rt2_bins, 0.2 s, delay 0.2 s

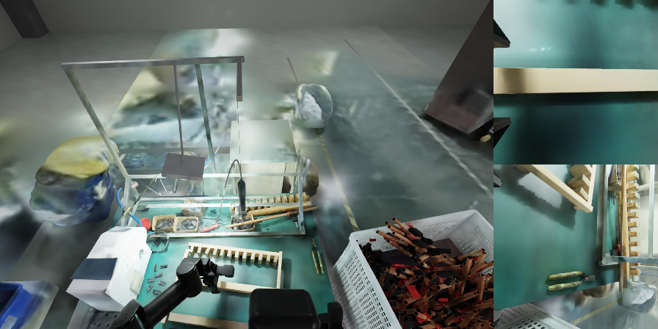R 264 -226 135, 82 11 -56, 13 -99 0, 107. L 361 228 58, -1 -29 -96, -100 8 -1, 71. Camera -46 64 1303, 70 4 -71, 4 -100 -1

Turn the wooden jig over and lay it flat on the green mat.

0 128 128 128 128 128 128 0 128 127 121 128 128 128 122
